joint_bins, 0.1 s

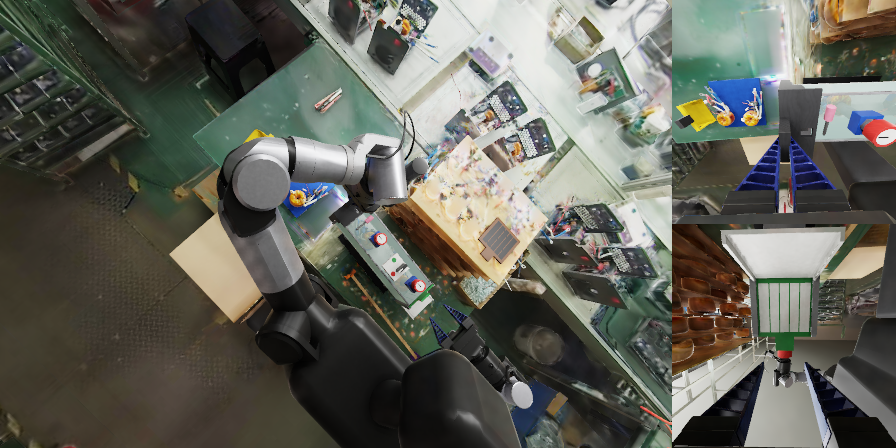R joints 0 -63 9 -105 -142 67 -7, 264 -142 261, 8 97 -24, -100 9 0, 60. L joints 38 127 47 -118 116 72 55, 301 300 288, 0 0 -100, -8 -100 0, 14. Camera 75 312 1058, 18 -4 -98, 71 -68 16

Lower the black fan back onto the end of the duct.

128 128 128 128 128 128 128 149 128 128 128 127 127 127 127 0
